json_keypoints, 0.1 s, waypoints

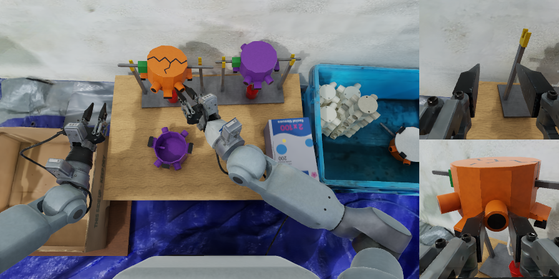R 520 95 424, 79 60 -14, 56 -80 -23, 23. L 482 338 391, 98 -10 -20, -8 -99 15, 38. Camera 143 1 1184, 28 1 -96, 0 -100 -2
{"right": {"points": [425.5, 23.8, 440.9, 508.4, 112.4, 428.9, 532.4, 78.2, 418.9]}, "left": {"points": [364.9, 350.8, 414.9, 479.8, 309.8, 395.7, 484.1, 367.0, 387.2]}}

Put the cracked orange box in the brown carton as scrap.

{"right": {"points": [390.0, 7.9, 458.6, 474.7, 92.8, 447.6, 486.0, 78.1, 440.1]}, "left": {"points": [337.3, 311.8, 405.5, 444.6, 251.3, 397.7, 458.9, 305.7, 385.2]}}
